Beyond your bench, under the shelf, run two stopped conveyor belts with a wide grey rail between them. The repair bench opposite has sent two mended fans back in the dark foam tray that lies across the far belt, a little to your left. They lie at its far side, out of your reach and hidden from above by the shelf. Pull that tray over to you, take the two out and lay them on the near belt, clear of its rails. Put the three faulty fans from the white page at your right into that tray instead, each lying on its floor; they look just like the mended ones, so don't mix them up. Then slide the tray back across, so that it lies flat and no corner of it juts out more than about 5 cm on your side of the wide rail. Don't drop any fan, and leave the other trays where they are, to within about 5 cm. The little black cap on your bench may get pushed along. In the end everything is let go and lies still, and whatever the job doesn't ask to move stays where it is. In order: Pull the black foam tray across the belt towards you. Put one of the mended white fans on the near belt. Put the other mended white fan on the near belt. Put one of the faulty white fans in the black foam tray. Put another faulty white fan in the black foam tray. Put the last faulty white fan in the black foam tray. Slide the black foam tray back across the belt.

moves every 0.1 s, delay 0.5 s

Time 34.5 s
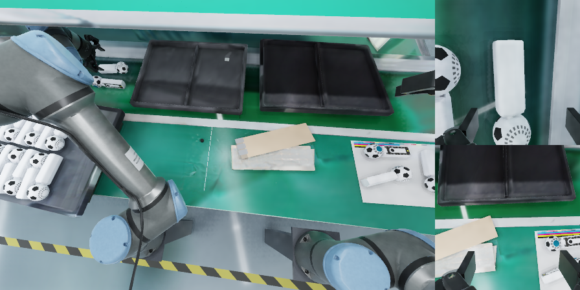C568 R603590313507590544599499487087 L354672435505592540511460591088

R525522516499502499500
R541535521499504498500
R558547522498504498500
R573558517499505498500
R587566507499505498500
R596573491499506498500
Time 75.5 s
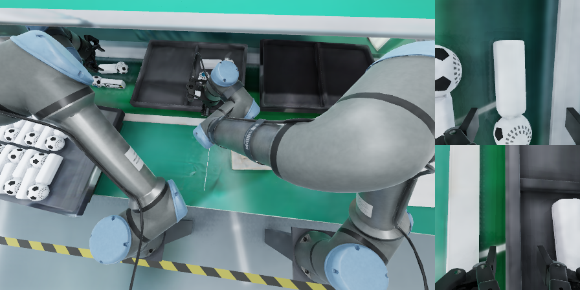C568 R476684370467592523513481597046 L354672435505592540511460591088

R498508501
R498507501
R499506501
R499504500
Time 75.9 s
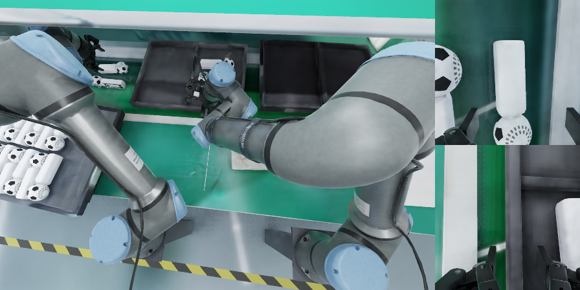C568 R476687371469592522513481597046 L354672435505592540511460591088

R500503500
R500503500499500500460
R501503500499500500460
R501502499499500500460
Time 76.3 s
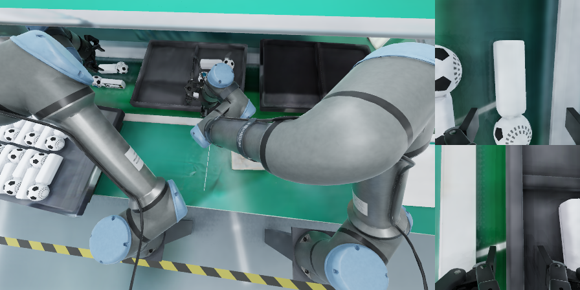C568 R475689371469593522513482597046 L354672435505592540511460591088

R501502499500500500471
R501501500500500500480
R501501500500500500480
R501501500500500499480
